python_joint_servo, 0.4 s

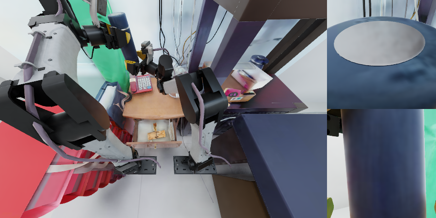R joints 23 117 72 68 -43 20, 452 158 660, 37 88 29, 93 -37 -7, 93. L joints 23 103 108 -34 69 23, 463 173 753, 65 -73 -18, -74 -67 7, 65. Camera 0 5 914, 52 0 -85, 0 -100 -1
right.servo_j([0.395, 2.042, 1.251, 1.186, -0.743, 0.340])
right.gripper.move(0.093)
left.servo_j([0.397, 1.799, 1.893, -0.596, 1.198, 0.404])
left.gripper.move(0.065)

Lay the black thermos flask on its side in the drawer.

right.servo_j([0.416, 2.066, 1.340, 1.151, -0.714, 0.314])
right.gripper.move(0.094)
left.gripper.move(0.024)
